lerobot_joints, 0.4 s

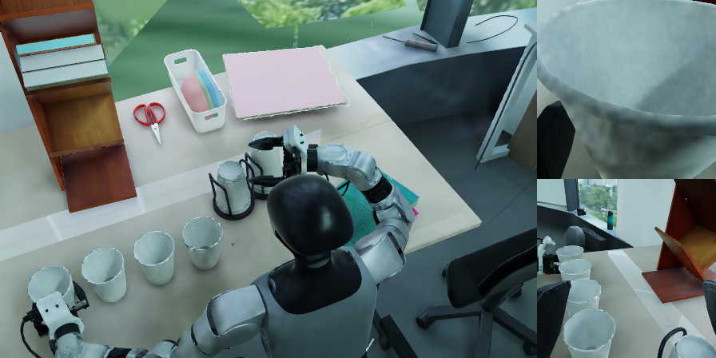R joints -48 -46 1 -26 66 47 27, 294 -8 280, 37 93 -2, 93 -37 8, 83. L joints -9 47 37 49 -31 -7 -47, 285 452 63, 98 11 -16, 11 -99 4, 77. Camera -391 246 1117, 58 -25 -77, -38 -92 1
{"right_j1.pos": -47.7, "right_j2.pos": -46.0, "right_j3.pos": 1.3, "right_j4.pos": -25.6, "right_j5.pos": 65.6, "right_j6.pos": 47.0, "right_j7.pos": 26.8, "right_grip.pos": 99, "left_j1.pos": -8.9, "left_j2.pos": 46.5, "left_j3.pos": 36.8, "left_j4.pos": 49.2, "left_j5.pos": -31.4, "left_j6.pos": -6.5, "left_j7.pos": -46.9, "left_grip.pos": 92}

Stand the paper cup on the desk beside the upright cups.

{"right_j1.pos": -47.4, "right_j2.pos": -47.1, "right_j3.pos": 0.1, "right_j4.pos": -25.7, "right_j5.pos": 66.6, "right_j6.pos": 47.4, "right_j7.pos": 27.3, "right_grip.pos": 100, "left_j1.pos": -7.3, "left_j2.pos": 46.8, "left_j3.pos": 36.5, "left_j4.pos": 47.5, "left_j5.pos": -30.9, "left_j6.pos": -6.2, "left_j7.pos": -46.9, "left_grip.pos": 100}
